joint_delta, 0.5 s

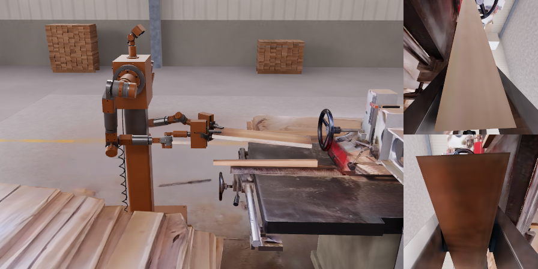R joints 82 -112 -100 -90 49 -14 18, 480 -140 131, 100 -8 1, 1 -1 -100, 22. L joints -77 -113 128 -104 -16 20 -50, 494 -71 130, 74 -67 2, 0 3 100, 22. Torso joints 188. Base. Camera 358 -2085 841, 1 94 -34, 100 -1 0

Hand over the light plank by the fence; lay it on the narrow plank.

R501500498499498497508534 L500502499503499500503478 B500500500
